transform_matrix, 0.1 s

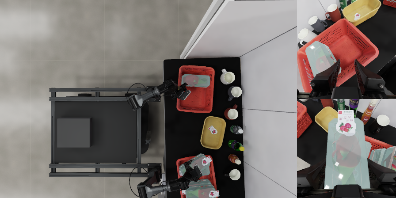R 270 -208 213, 46 27 -85, 50 -87 0, 85. L 208 295 161, 52 -26 -82, -64 -75 -17, 40. Camera -14 244 2011, -2 1 -100, 100 -1 -2
right matrix: 0.736 0.499 0.458 0.270 0.422 -0.867 0.267 -0.208 0.530 -0.003 -0.848 0.213; gripper: 0.085
left matrix: 0.570 -0.640 0.515 0.208 -0.610 -0.750 -0.257 0.295 0.551 -0.168 -0.818 0.161; gripper: 0.040

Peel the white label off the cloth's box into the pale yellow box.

right matrix: 0.625 0.661 0.415 0.263 0.544 -0.750 0.377 -0.172 0.560 -0.010 -0.828 0.220; gripper: 0.075
left matrix: 0.468 -0.760 0.451 0.196 -0.759 -0.607 -0.236 0.279 0.453 -0.231 -0.861 0.160
